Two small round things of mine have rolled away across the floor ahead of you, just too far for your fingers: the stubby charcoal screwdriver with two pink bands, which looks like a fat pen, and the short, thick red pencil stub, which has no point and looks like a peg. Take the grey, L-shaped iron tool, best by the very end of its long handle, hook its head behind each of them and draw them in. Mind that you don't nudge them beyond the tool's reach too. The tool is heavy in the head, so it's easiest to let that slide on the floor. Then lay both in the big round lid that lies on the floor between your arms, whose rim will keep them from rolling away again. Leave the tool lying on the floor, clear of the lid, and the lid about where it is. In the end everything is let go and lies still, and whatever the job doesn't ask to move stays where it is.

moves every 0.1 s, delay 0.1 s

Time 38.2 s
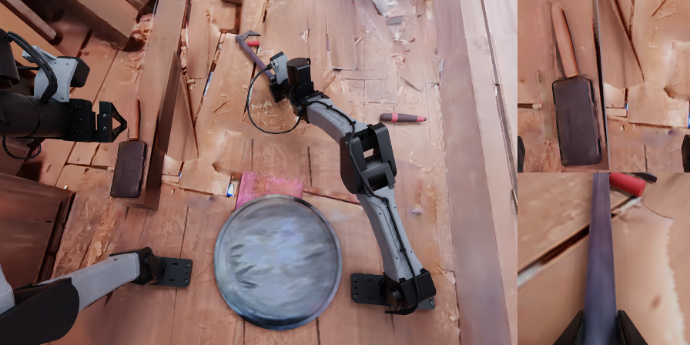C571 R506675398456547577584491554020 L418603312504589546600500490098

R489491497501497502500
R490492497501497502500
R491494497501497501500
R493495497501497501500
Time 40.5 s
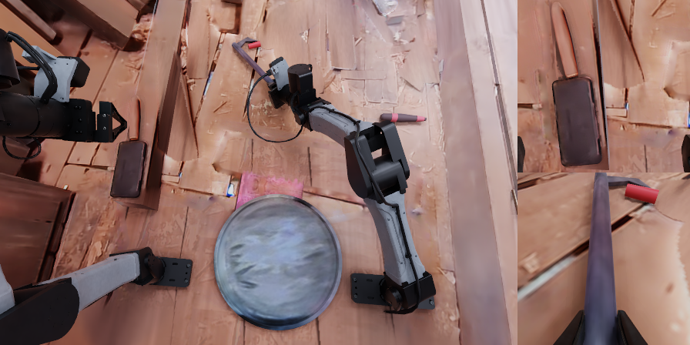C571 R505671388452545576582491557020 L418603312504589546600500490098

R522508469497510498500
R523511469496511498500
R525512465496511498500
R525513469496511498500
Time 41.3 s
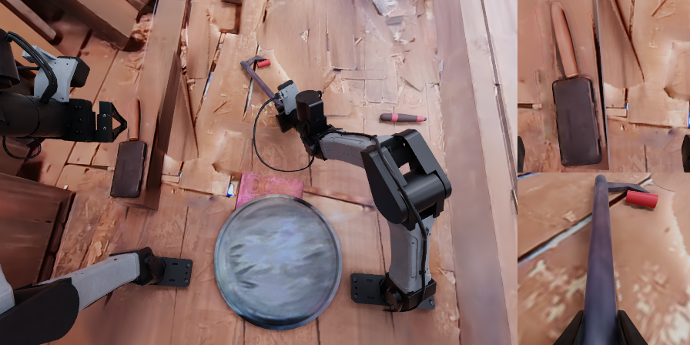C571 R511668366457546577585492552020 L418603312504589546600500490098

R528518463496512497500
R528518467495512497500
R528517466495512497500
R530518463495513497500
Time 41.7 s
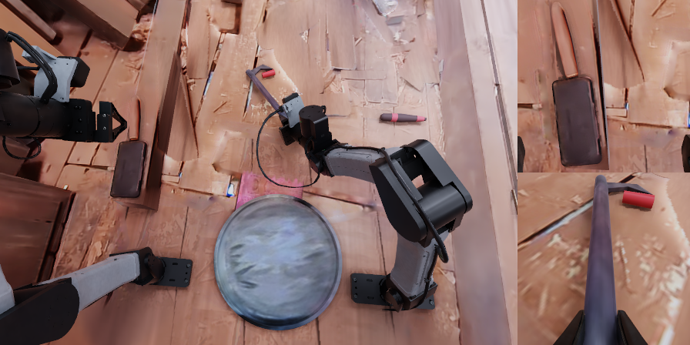C571 R514668355459547579587492549020 L418603312504589546600500490098

R529519466495512497500
R529519465495512496500
R531520462495513496500
R530520465495512496500
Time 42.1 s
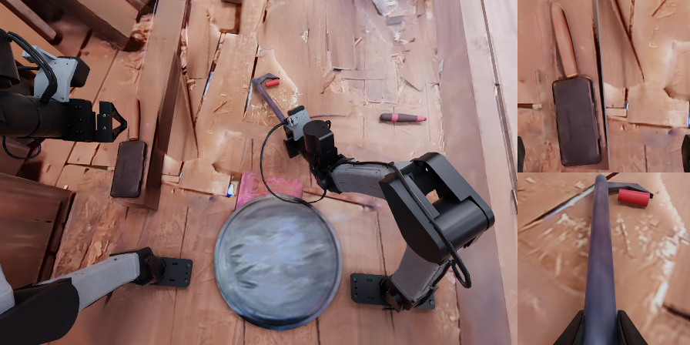C571 R517667344462547580588493546020 L418603312504589546600500490098

R530520464495513496500
R532520461495513496500
R531520465495513496500
R532520464495513495500
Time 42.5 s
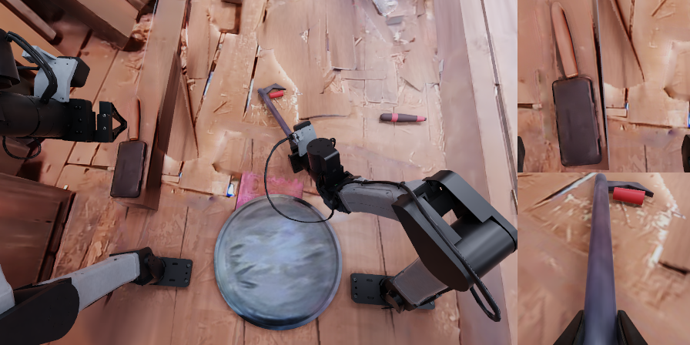C571 R520667332465548580590493543020 L418603312504589546600500490098

R533521461495513495500
R533521465495513495500
R533521464495514495500
R534522462495514495500
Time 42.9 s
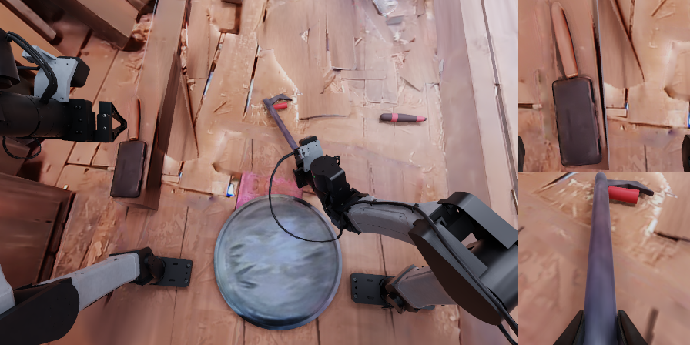C571 R523667322468549581591494540020 L418603312504589546600500490098

R534522466495513495500
R534522470495513494500
R533522473496513494500
R533522474496513494500
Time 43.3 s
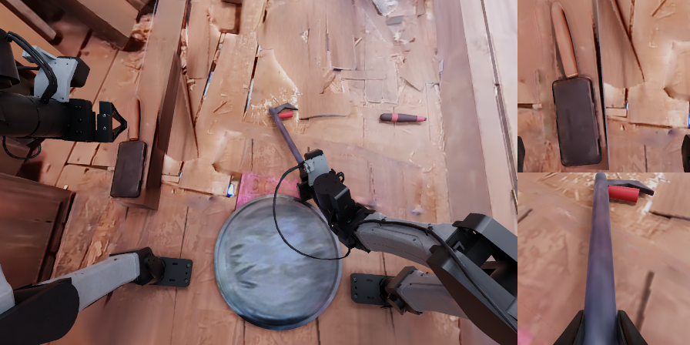C571 R526667312470550582593494537020 L418603312504589546600500490098

R532522479496513493500
R531522482496512493500
R530522484496512493500
R531522485496512493500
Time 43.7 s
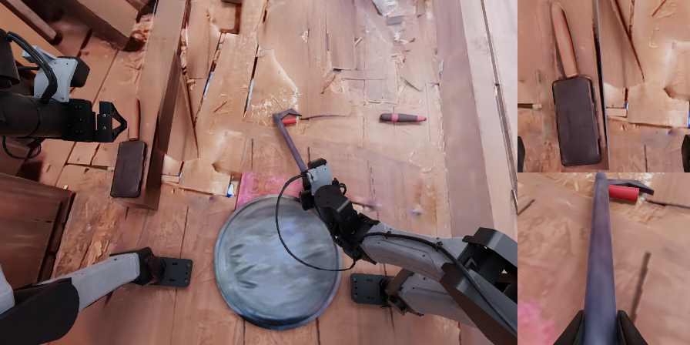C571 R528667307472550582594495535020 L418603312504589546600500490098

R530521485496511493500
R531521485496511493500
R530522485496511493500
R529522487496511493500
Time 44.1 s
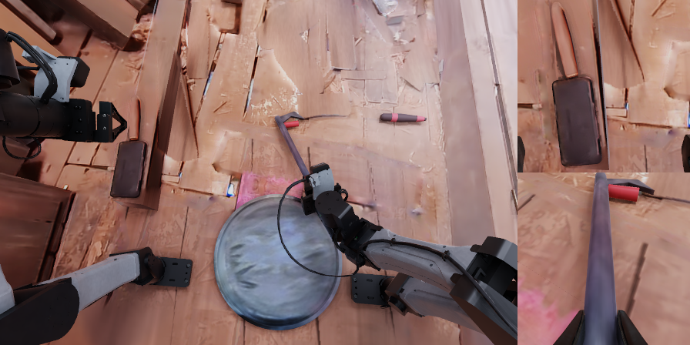C571 R529667304473550582594495534020 L418603312504589546600500490098

R528522490496511493500
R528522492496510492500
R528522493496510492500
R528522493496510492500
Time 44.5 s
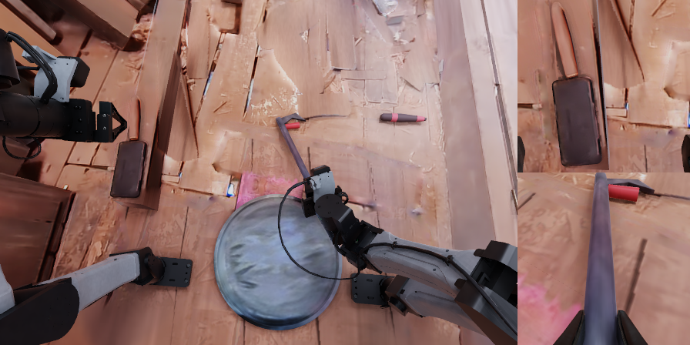C571 R529667302474550582594496533020 L418603312504589546600500490098

R528522493496510492500
R526520494496509493500
R523517496497508493500
R517512498499506493500
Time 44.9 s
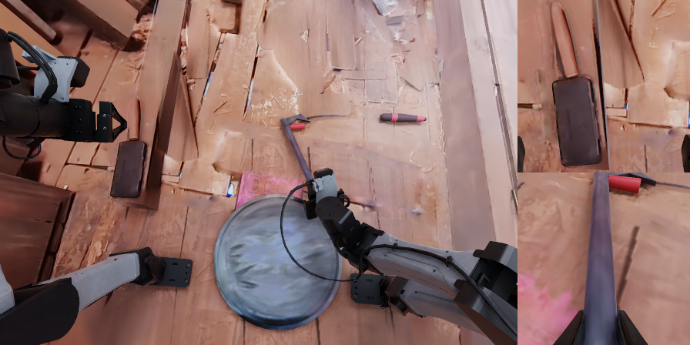C571 R532669301478552582596495529020 L418603312504589546600500490098

R512509500499504494500
R507506500500502496500
R503503500
hold
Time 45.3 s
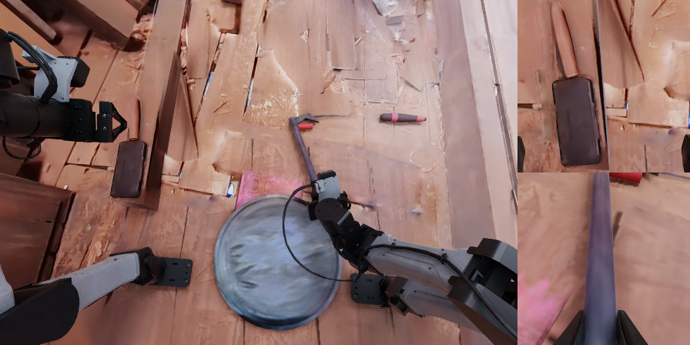C571 R536672300484554583596491525020 L418603312504589546600500490098

hold
R498498501
R497498501
R497497501
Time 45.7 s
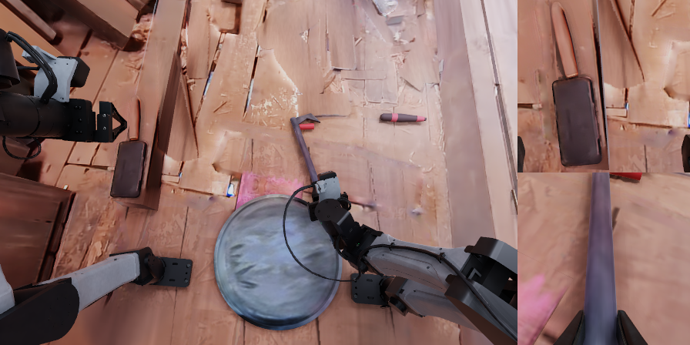C571 R536673300485555582596490524020 L418603312504589546600500490098

R497498501
R497497501
R498498501
R497498501
R489497514500494501500
R482497527500489501500
R480496525500489501500
R472494526500485502500
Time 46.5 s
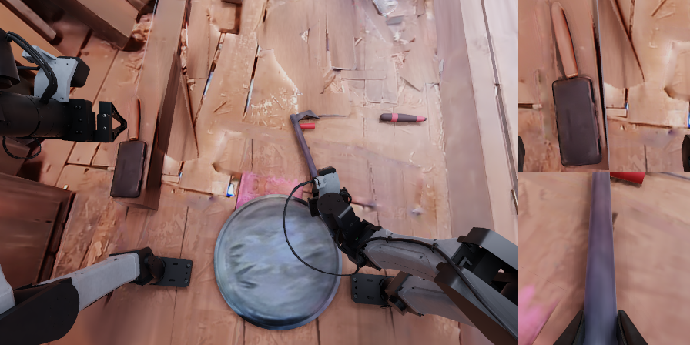C571 R537673305484555582596488526020 L418603312504589546600500490098

R468493526500483503500
R467493526500483504500
R467494522499484505500
R469495518499485506500
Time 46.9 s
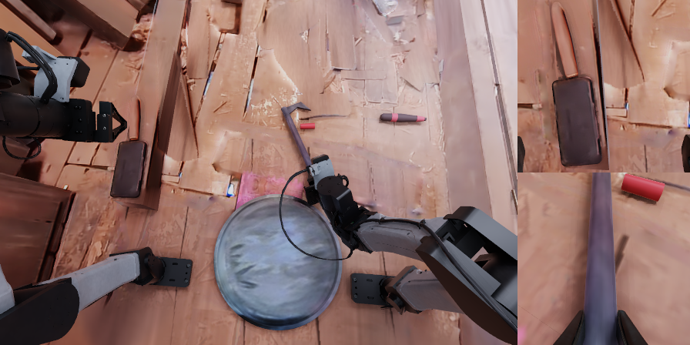C571 R533674312479556580593488533020 L418603312504589546600500490098

R470495517499486506500
R473495513499487506500
R475496510499488506500
R477498508498489507500
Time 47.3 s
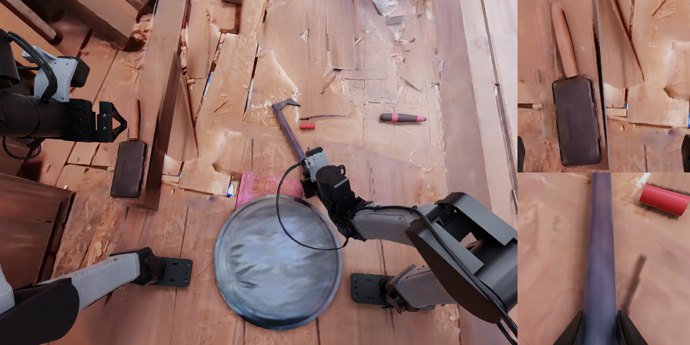C571 R530675317472557577591490540020 L418603312504589546600500490098

R477499507497490507500
R478500506497491508500
R478502505496491509500
R479501503496491508500
